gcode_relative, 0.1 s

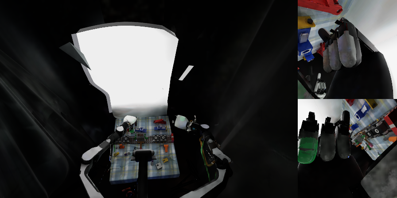R 566 -281 121, 5 22 -97, -47 -85 -22, 90, tips 48 137 67, 57 20 76, 27 85 -6, 44 78 -15, 57 75 -29. L 592 90 37, -10 -64 -76, 98 -18 2, 46, tips 37 -108 73, 41 -39 81, 19 -77 4, 34 -75 -9, 48 -74 -22. Camera -47 -45 1183, 64 0 -77, -3 -100 -3

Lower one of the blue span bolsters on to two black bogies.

T1 G91 G1 X0.0 Y0.0 Z0.0 A0.0 B0.0 C0.0 S94.9
T2 G91 G1 X-0.4 Y-1.3 Z-1.9 A0.0 B0.0 C0.0 S40.7
